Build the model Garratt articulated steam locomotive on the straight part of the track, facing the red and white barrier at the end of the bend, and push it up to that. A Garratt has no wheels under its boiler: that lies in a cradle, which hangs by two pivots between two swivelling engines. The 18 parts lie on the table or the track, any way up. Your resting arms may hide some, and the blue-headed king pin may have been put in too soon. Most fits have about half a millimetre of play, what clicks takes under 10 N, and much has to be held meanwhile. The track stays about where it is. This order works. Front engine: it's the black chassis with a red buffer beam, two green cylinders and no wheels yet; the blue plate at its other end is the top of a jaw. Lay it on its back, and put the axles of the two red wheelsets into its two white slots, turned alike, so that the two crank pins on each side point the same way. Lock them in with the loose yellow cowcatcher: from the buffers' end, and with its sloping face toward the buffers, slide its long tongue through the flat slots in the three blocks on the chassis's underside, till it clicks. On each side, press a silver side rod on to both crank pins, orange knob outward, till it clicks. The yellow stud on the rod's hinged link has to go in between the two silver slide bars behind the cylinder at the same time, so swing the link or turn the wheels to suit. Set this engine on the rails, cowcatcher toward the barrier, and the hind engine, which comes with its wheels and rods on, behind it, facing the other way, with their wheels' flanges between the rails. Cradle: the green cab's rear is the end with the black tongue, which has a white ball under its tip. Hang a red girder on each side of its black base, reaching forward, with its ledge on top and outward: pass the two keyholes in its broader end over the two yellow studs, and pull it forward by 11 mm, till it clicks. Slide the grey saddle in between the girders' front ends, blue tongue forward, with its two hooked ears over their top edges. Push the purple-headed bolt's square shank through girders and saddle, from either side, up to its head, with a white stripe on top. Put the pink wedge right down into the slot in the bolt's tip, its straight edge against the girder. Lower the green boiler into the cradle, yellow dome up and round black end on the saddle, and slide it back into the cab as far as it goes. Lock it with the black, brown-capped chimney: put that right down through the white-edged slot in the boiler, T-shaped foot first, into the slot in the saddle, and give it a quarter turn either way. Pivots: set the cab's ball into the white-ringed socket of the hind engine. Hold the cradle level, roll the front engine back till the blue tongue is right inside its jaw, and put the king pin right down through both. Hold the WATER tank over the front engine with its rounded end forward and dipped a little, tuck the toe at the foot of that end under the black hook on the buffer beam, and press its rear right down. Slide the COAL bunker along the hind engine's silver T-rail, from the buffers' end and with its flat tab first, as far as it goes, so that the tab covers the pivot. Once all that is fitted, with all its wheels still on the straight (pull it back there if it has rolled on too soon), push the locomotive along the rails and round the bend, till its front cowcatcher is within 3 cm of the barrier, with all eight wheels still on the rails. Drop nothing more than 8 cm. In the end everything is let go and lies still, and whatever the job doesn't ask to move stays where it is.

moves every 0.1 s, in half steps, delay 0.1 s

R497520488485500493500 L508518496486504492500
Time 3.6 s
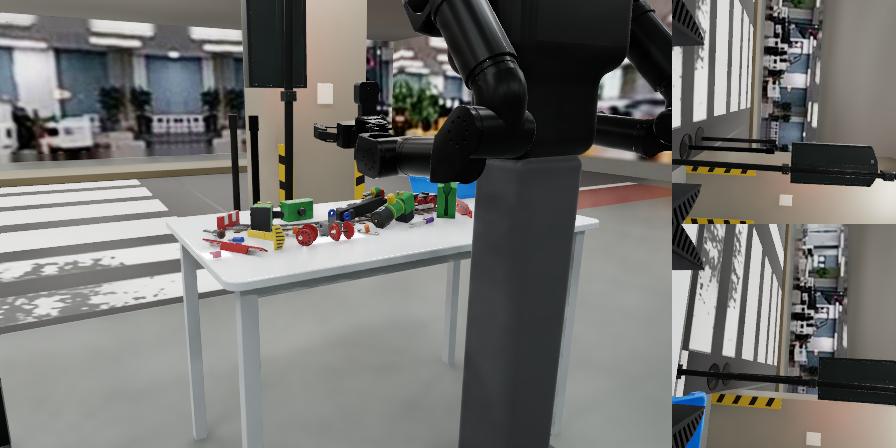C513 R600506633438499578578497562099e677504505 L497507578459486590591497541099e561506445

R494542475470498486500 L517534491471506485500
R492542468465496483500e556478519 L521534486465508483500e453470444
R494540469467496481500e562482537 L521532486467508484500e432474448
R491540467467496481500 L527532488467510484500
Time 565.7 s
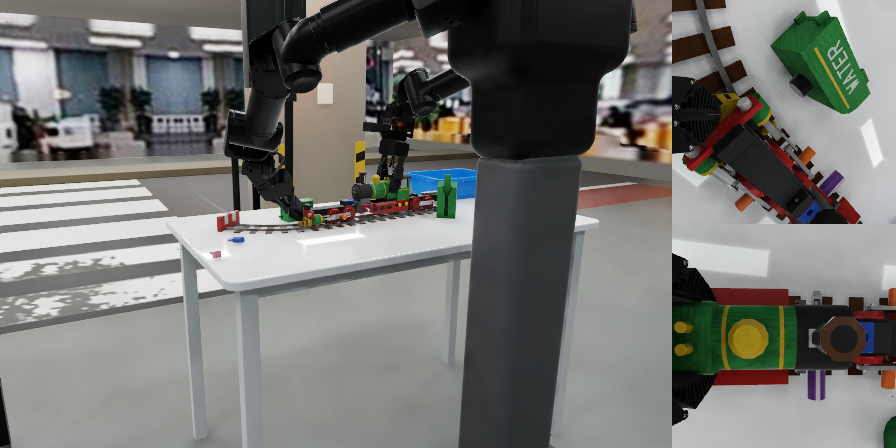C513 R540563639483598490445499583052e613463600 L476573598543571555590465475000e482475504

L505500504
L503500502
L505498504
L505498504
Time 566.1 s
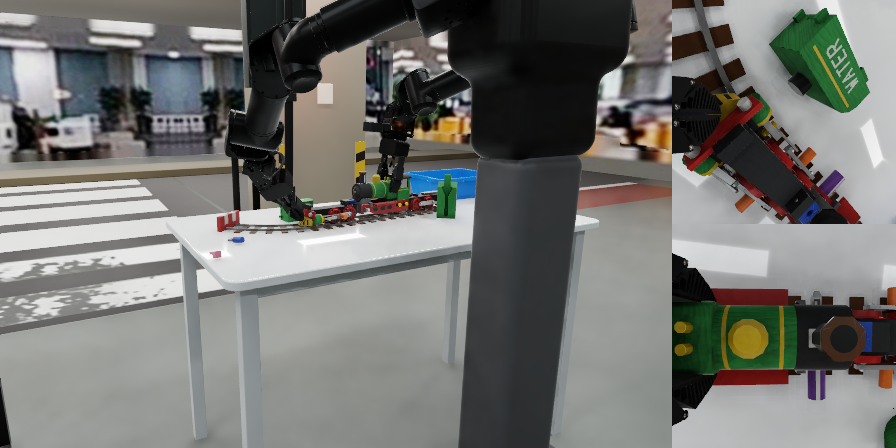C513 R540563639483598490445499584052e614464600 L476573599543571555590465476000e482475504

L506498502
L504498501
L504498501
L503500502
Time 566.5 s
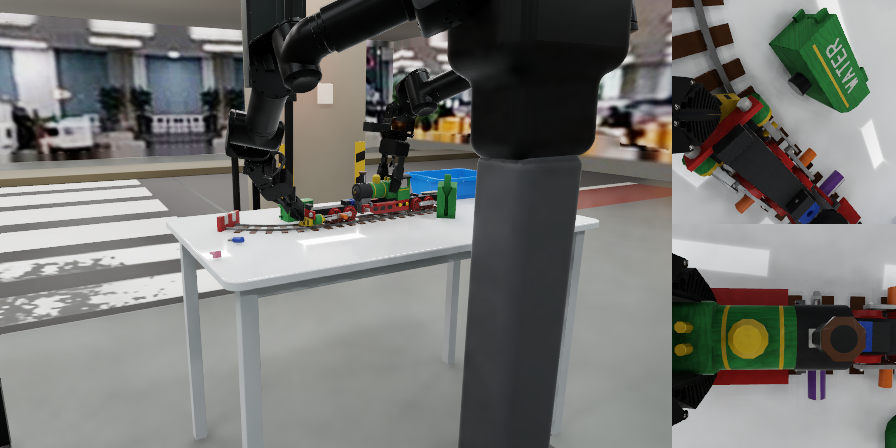C513 R540563639483598490445499584052e614464600 L476573599543572555590465476000e482475504

L503500502
L503498502
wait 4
R500502500 L500500500
L497500498
R502502501 L495500496
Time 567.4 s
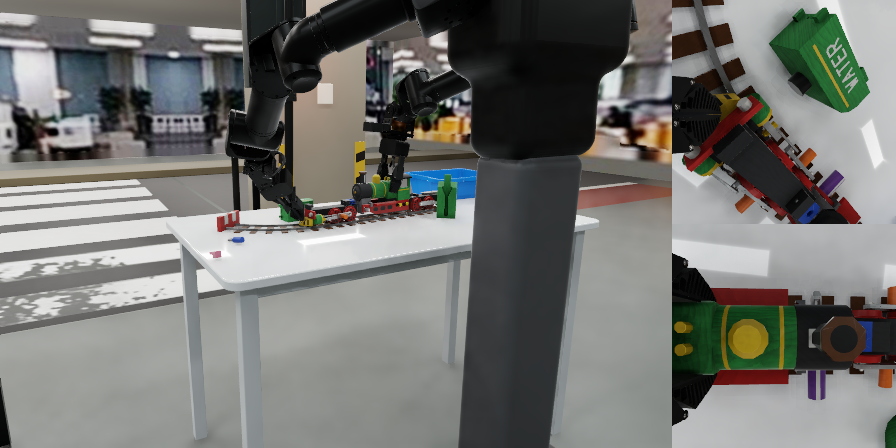C513 R540563639483598490445499584052e614464600 L476573599543571555590465475000e482475504

L492502494
R502502501 L494502495
R503502502498502499490 L494504495
R503502502 L494504495
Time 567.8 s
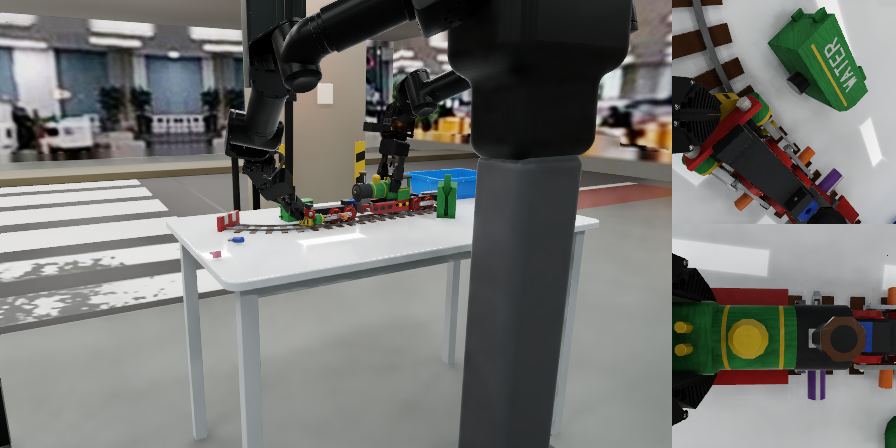C513 R540563639483598489445499584052e614464600 L476573599544571556590464475000e482475504

L494504495
L494504495
L494504495
L494504495
L494504495
L495504496
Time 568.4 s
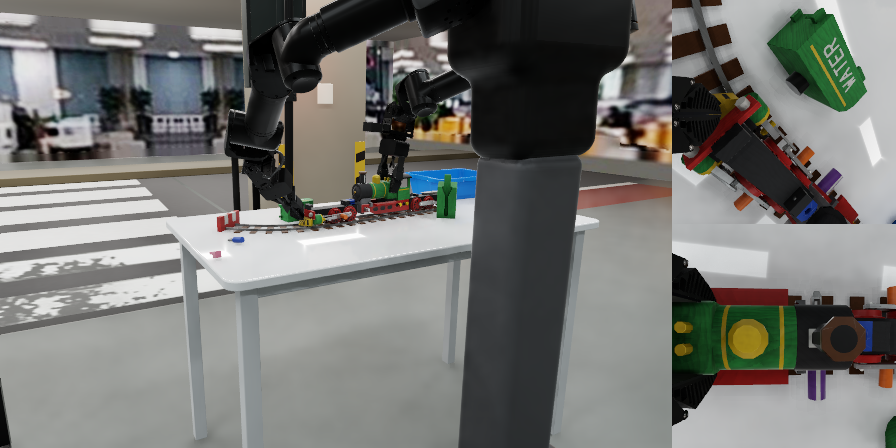C513 R540563639483598489446500584052e614465600 L476572599543571556590464475000e482475504

L498504496
L500502497
hold
R502500501500500500514
R502500501500500500511
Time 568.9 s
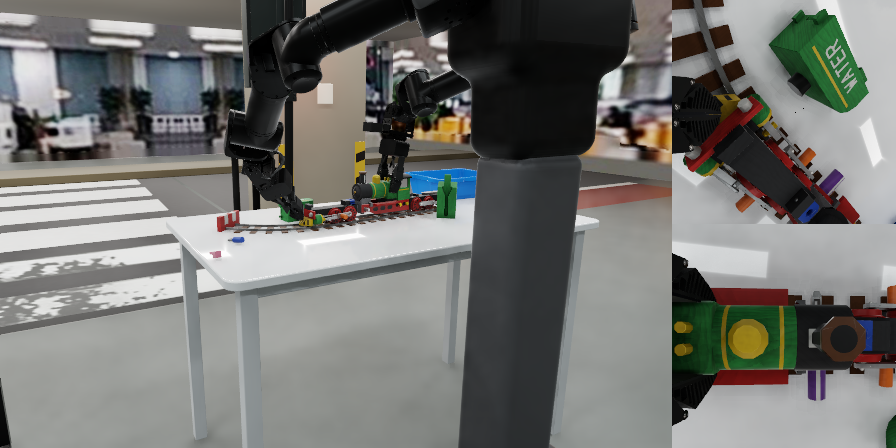C513 R540563639483598489446500584052e613465600 L476573598543571556590464475000e482475504

R502500501500500500509
hold
hold
hold
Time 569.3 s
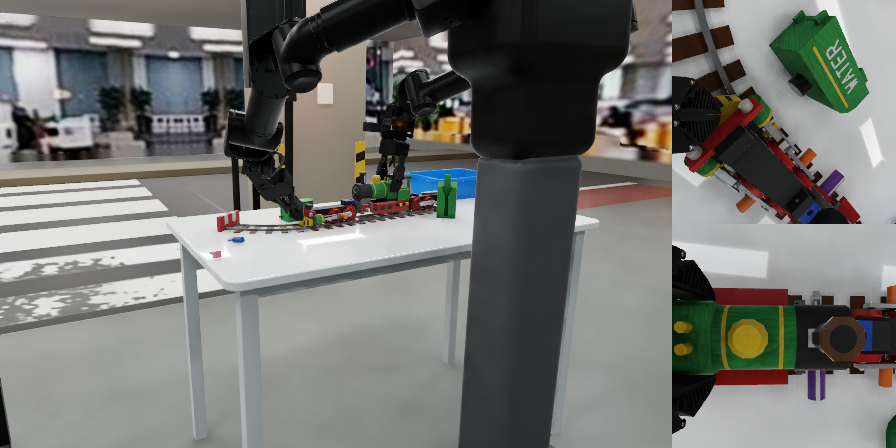C513 R540563639483598489446500584061e614464600 L476573598543571555590465475000e482475504

hold
R505468504
R512434507
R510418513
R505424509
R500456500
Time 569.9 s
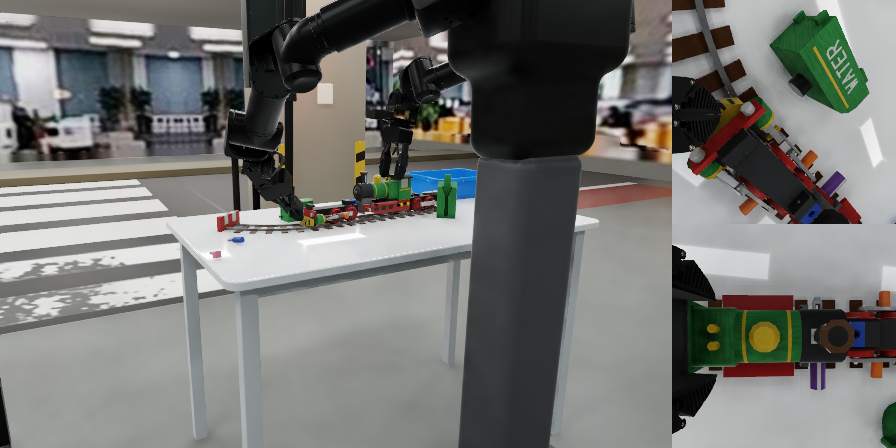C513 R543552641483598489446500584061e619458605 L476573598543571555590465475000e482475504

R497482500
R498498496
hold
hold
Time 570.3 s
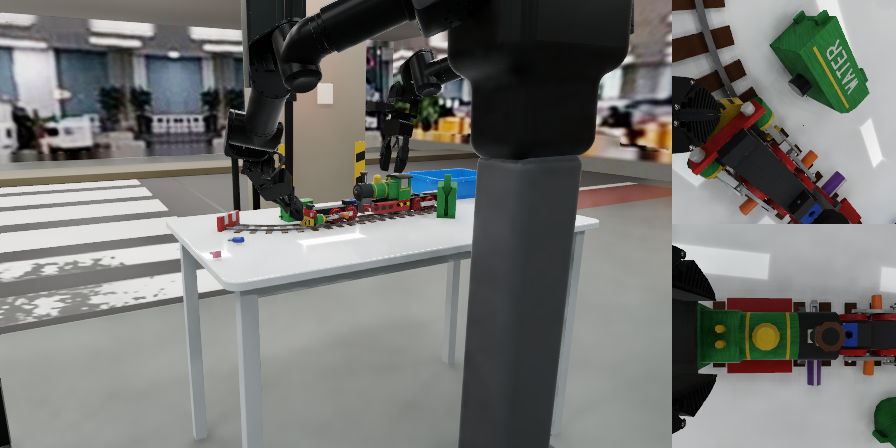C513 R543548641483598489446500584061e621455606 L476573598543571555590465475000e482475504

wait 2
L486494492
L474490484
L470488483
L482490493
L487492494
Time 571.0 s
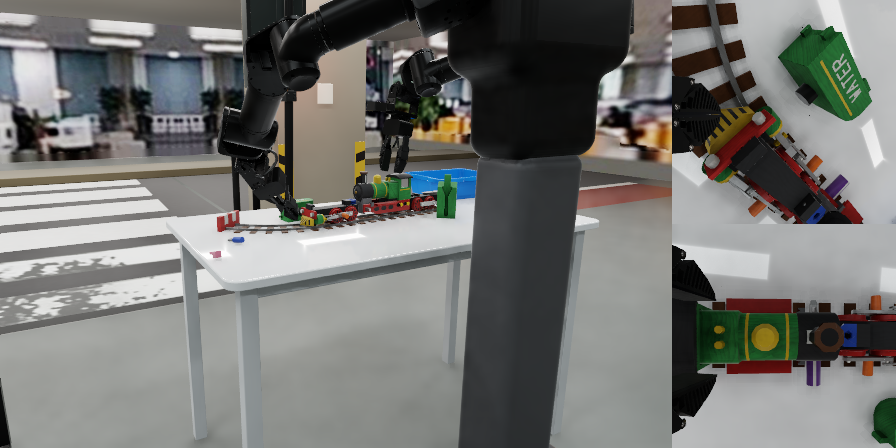C513 R543548641483598489446500584061e621455606 L472572595543571555590464475000e481474502

L487490494
L482492493
L485492496
L487492494
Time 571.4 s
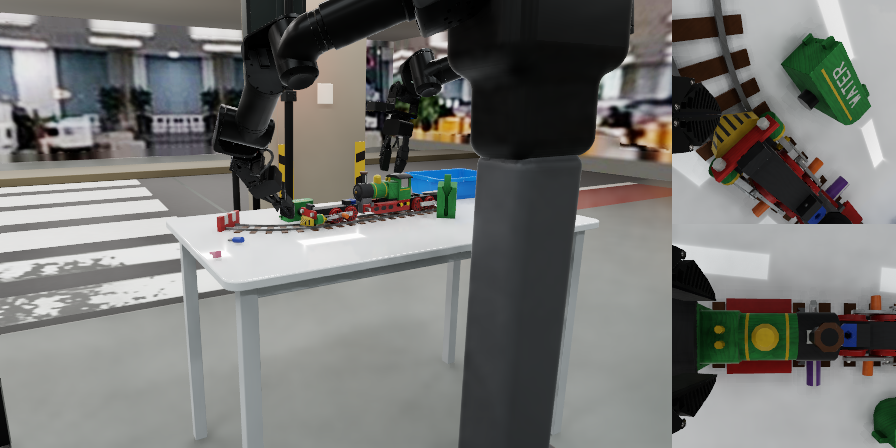C513 R543548641483598489446500584061e621455606 L470570594543571555590464475000e480474502

L485492496
L485492496
L493494499
L497496500
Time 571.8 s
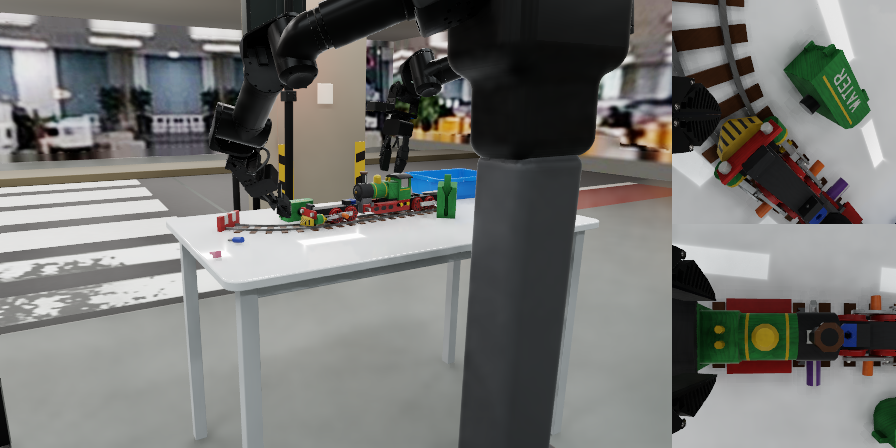C513 R543548641483598489446500584061e621455606 L467570592543571555590464475000e480473501

hold
hold
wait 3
L493498492503508512517
L488498483506518525517
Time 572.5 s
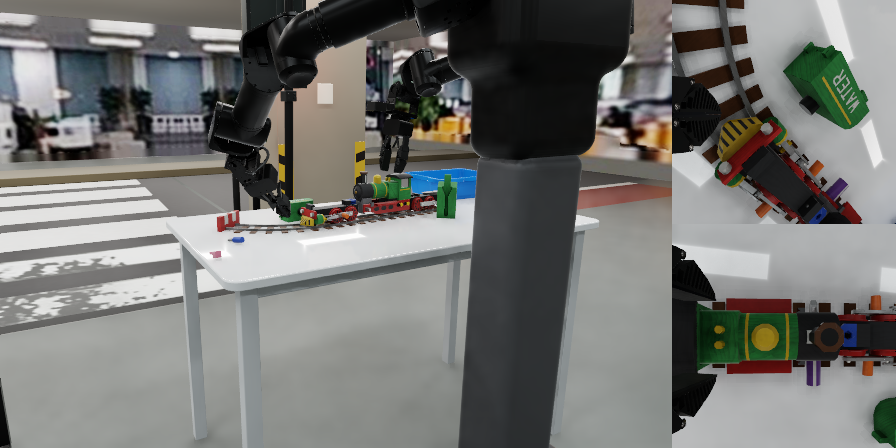C513 R543548641483598489446500584061e621455606 L467569592542572555591466474001e479472500

L489498478506522531532
L493498479506522531524
L495496481506524531530
L493496479506524531521
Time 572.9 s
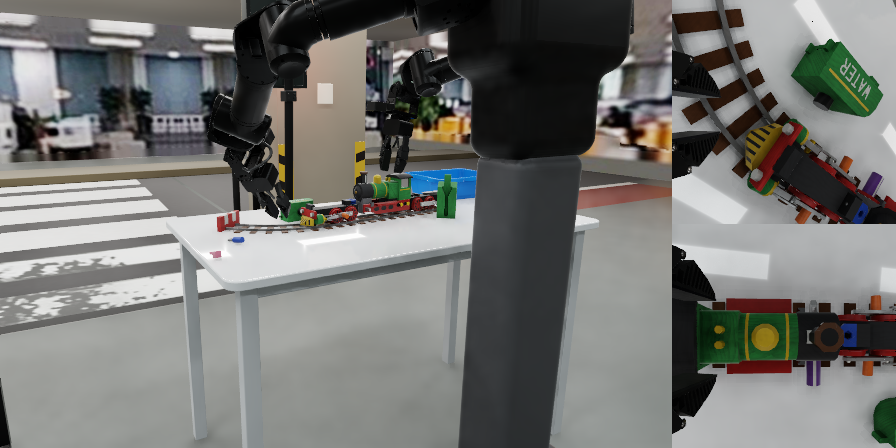C513 R543548641483598489446500584061e621455606 L464569588533578552591489459031e476469494

L495496481507522529513
L493498479507522529505
L493500479505524529500
L493498479503524531500
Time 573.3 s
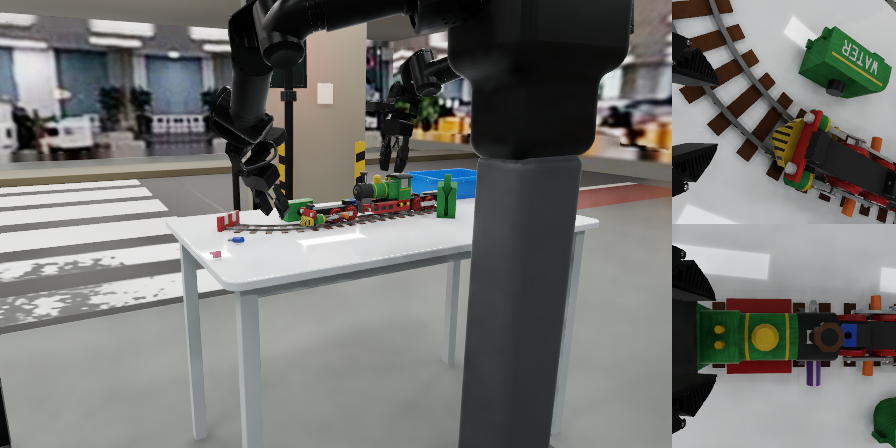C513 R543548641483598489446500584061e621455606 L461569583523582552582511445047e474465488

L492496481503524531500
L492496478502524530500
L492498481500524528500
L491498480500524528500
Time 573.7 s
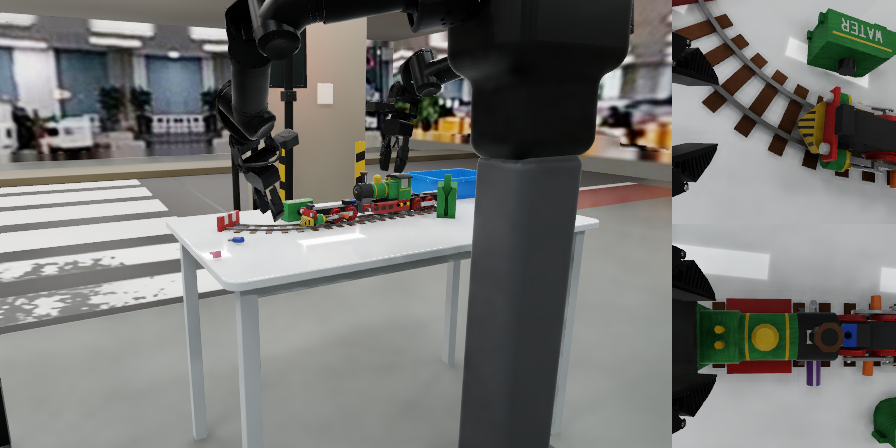C513 R543548641483598489446500584061e621455606 L458569578511586550564532430047e473461483

L491498480500524528500
L490498477497524529500
L492498478496524530500
L491496480497524529500
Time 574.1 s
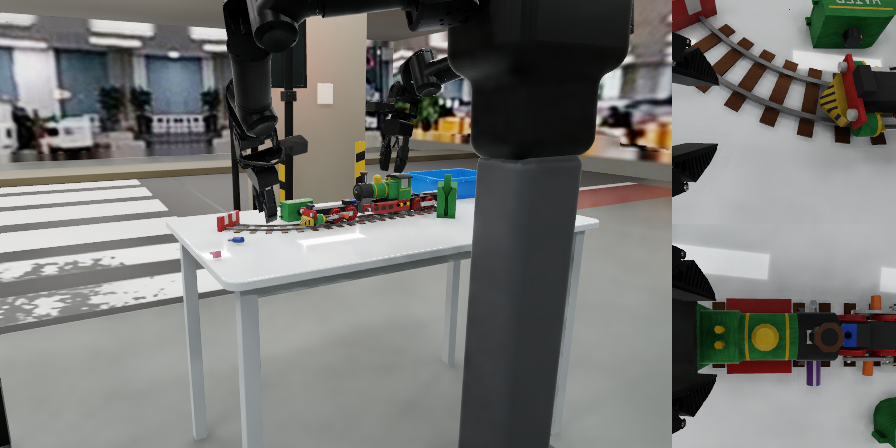C513 R543548641483598489446500584061e621455606 L456568574502588548545542421047e473459479

L491498480496524527500
L489498478493524528500
L491498480493524528500
L491498480493524528500
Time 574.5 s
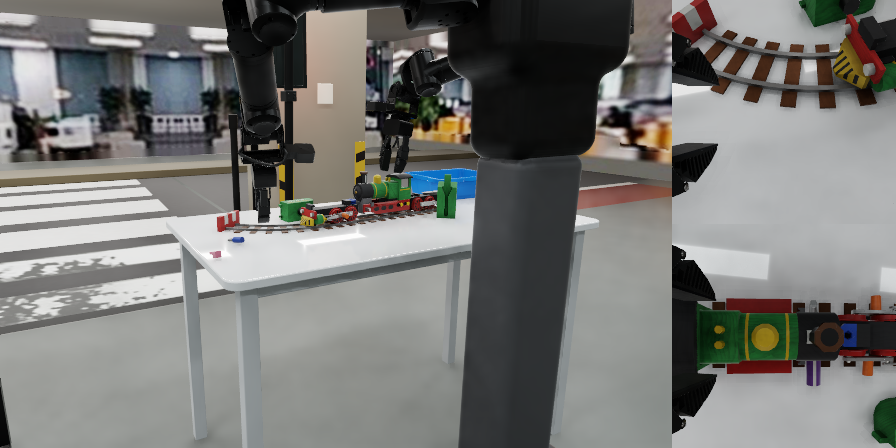C513 R543548641483598489446500584061e621455606 L453568570491589545519546413047e473457476

L490500477490524528500
L490500477489524527500
L490498477489524527500
L489498478489524527500
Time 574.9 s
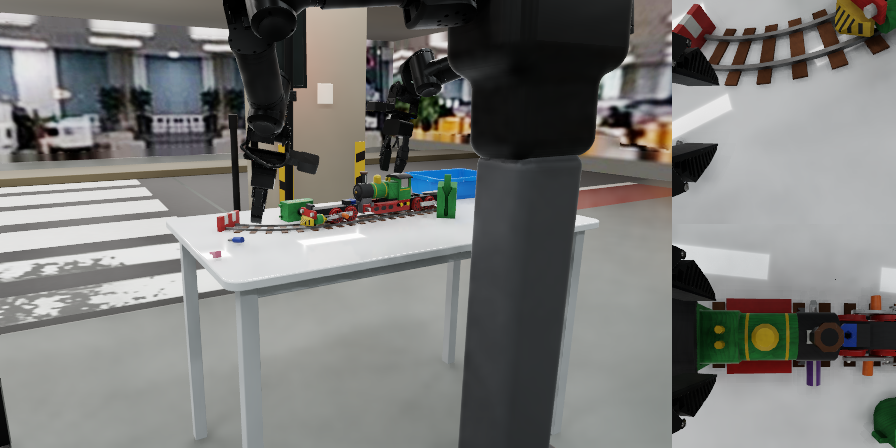C513 R543548641483598489446500584061e621455606 L450567565479589541490540409047e473455474

L491498480487524526500
L489498478486524524500
L489498478486524524500
L490500477484524526500
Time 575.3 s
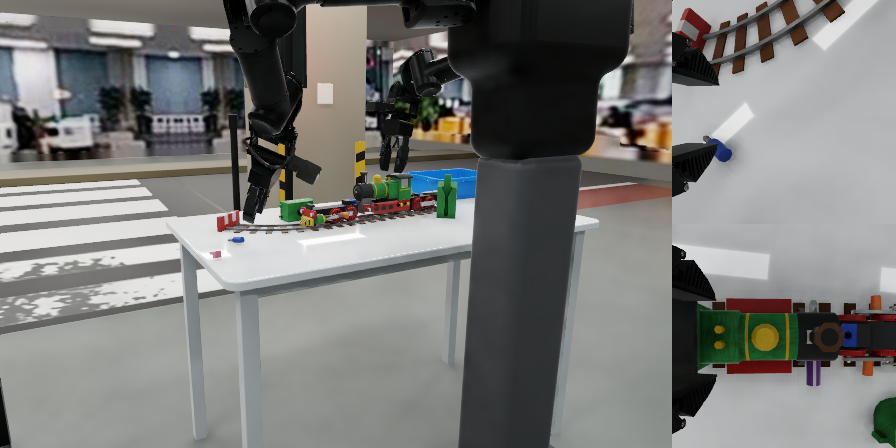C513 R543548641483598489446500584061e621455606 L448567561470588538469528409047e473455472

L492500478486522524500
L494500482488518518500
L494500485490514515500
L493498487492514514500
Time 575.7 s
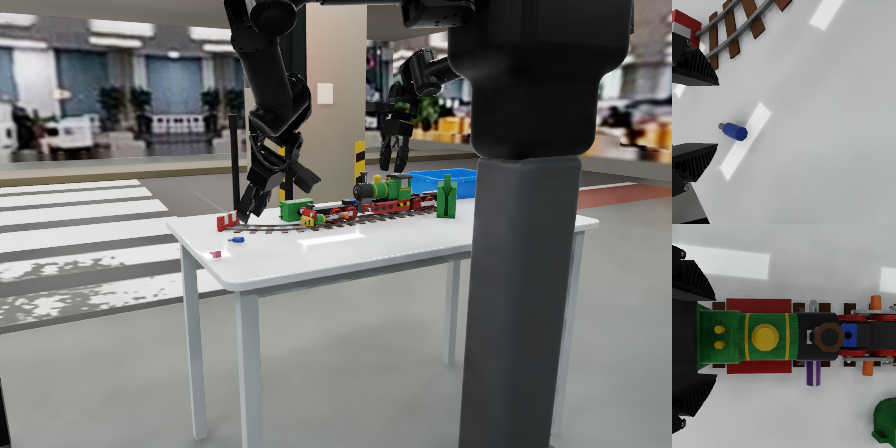C513 R543548641483598489446500584061e621455606 L445567557460585534451512414047e473454472

L493500487490514515500
L490498487492514517500e498492506
L498500490494510511500
L500500497496504505500
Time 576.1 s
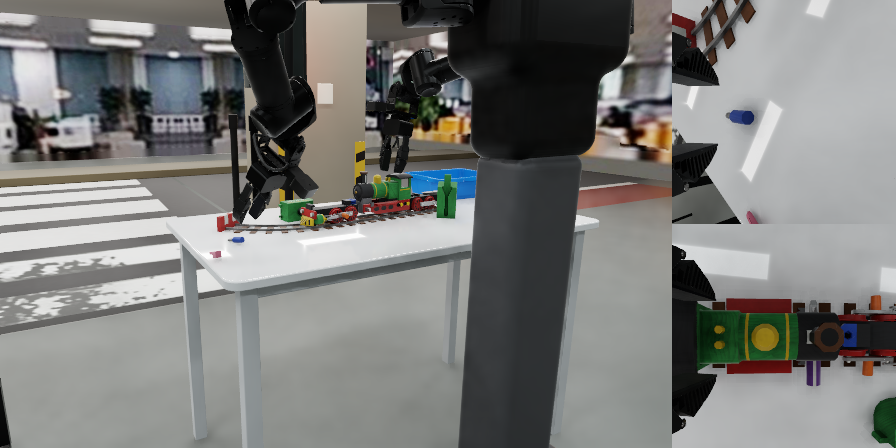C513 R543548641483598489446500584061e621455606 L444567554455583533443502418047e472453472

hold
hold
hold
hold
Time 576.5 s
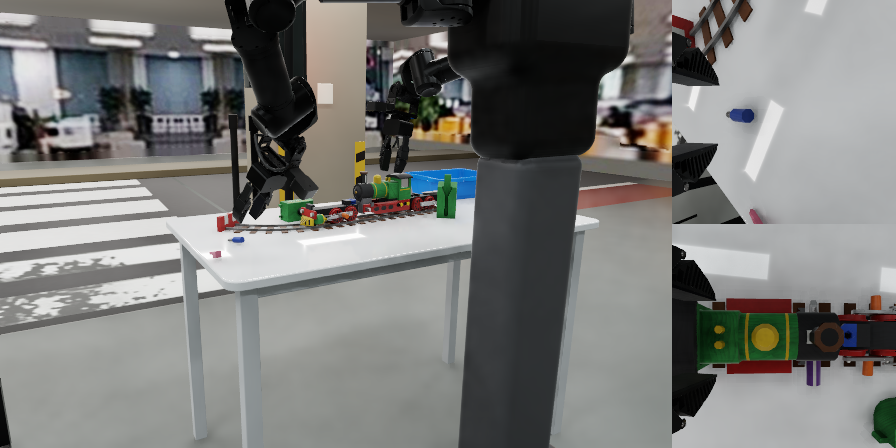C513 R543548641483598489446500584061e621455606 L444566554455583533442501418047e472453473

L489522507500502500485
L480540512500504503485
L481538505499502502489
L486534502497500500495
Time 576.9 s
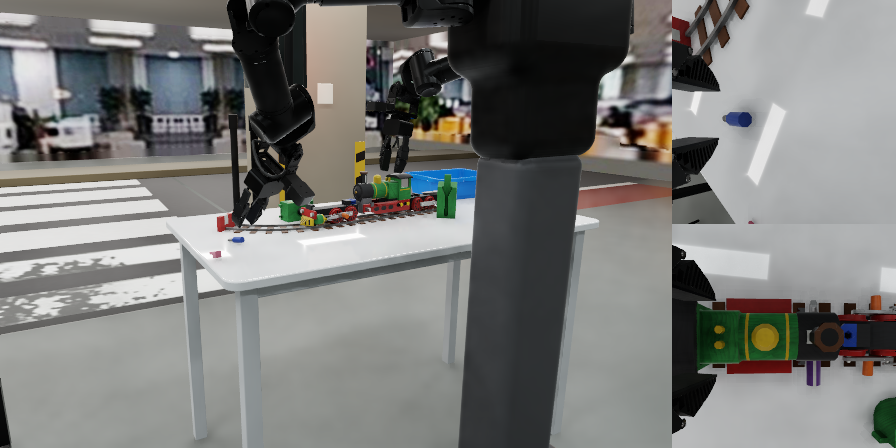C513 R543548641483598489446500584061e621455606 L442571556455582535441501420036e472455476

L486528504
L492522504
L489518501
L490518502
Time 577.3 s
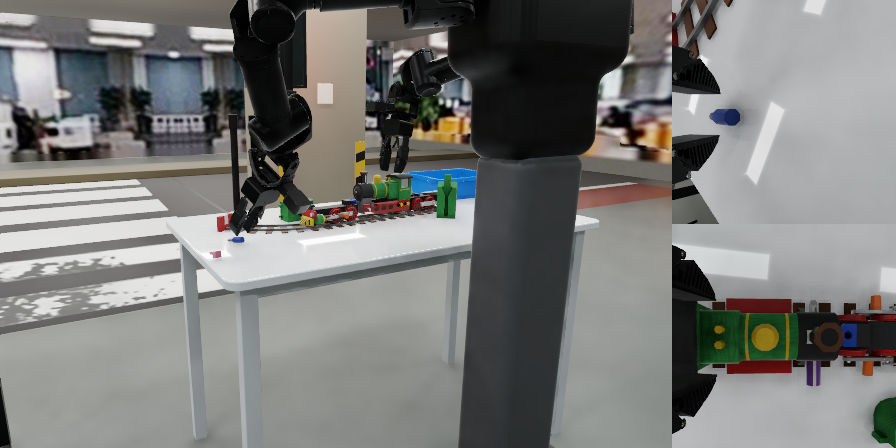C513 R543548641483598489446500584061e621455606 L440576558455582534441500420033e472457481

L490516502
L494510501
L494510501
L495512503
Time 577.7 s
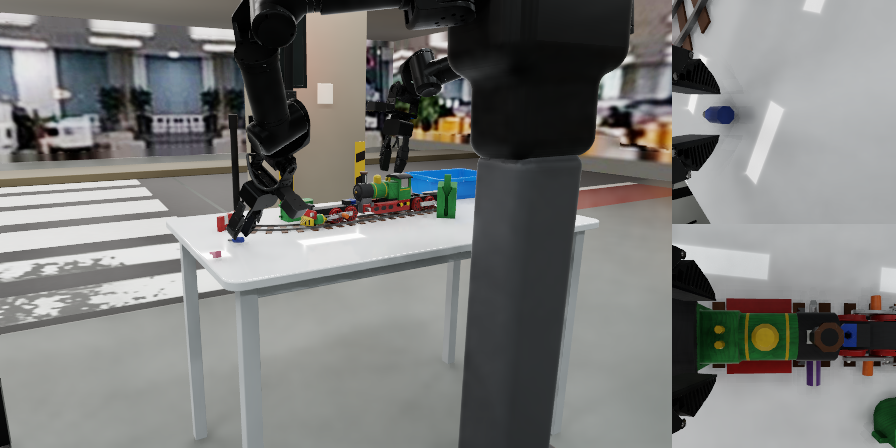C513 R543548641483598489446500584061e621455606 L438578558455583534441500420033e473458483

L493514505
L495510503
L496506502
hold
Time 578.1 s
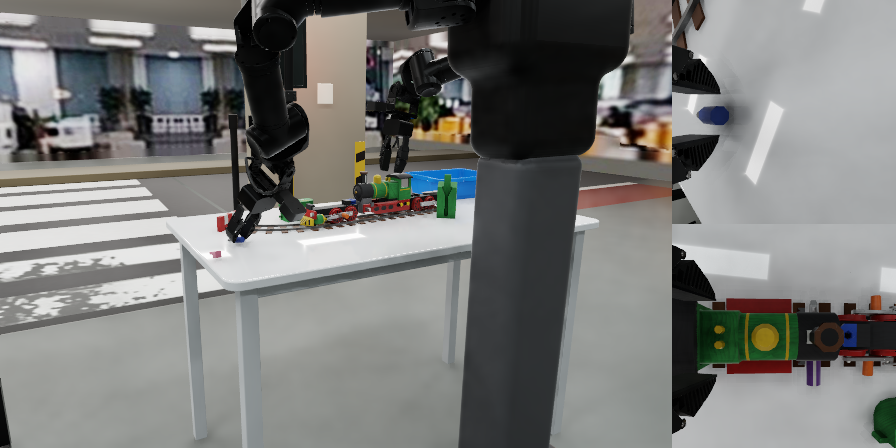C513 R543548641483598489446500584061e621455606 L437580559455583534441500420033e473460485

hold
hold
L500500500500500500467
L500500500500500500467
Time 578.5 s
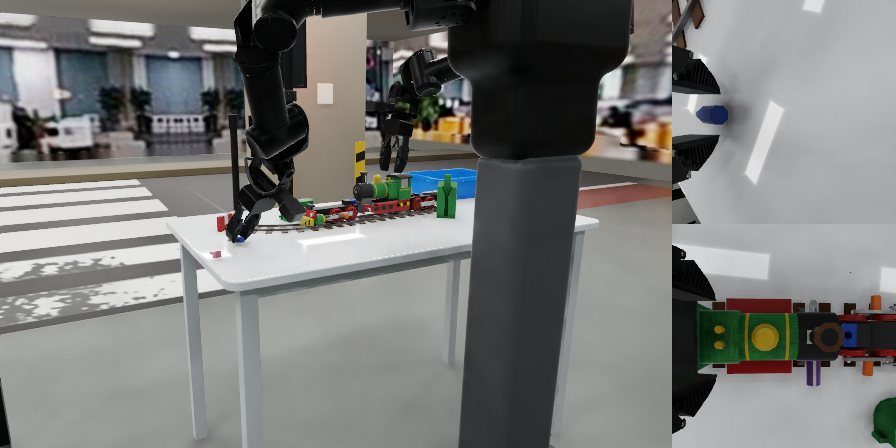C513 R543548641483598489446500584061e621455606 L437580559455583534441500420029e473460485

L500500500500500500475
L500500500500500500487
L500500500500500500487
L500500500500500500487
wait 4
L502472501
L503444502501498498490
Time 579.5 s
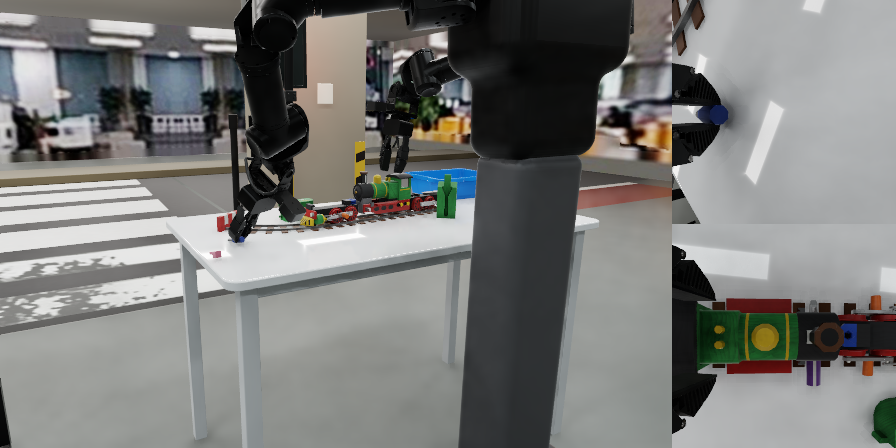C513 R543548641483598489446500584061e621455606 L437580559455583533441500420014e473459485

L518432522507492488490
L540438540510490478490
L551442551513486472490
L553446552512484469490
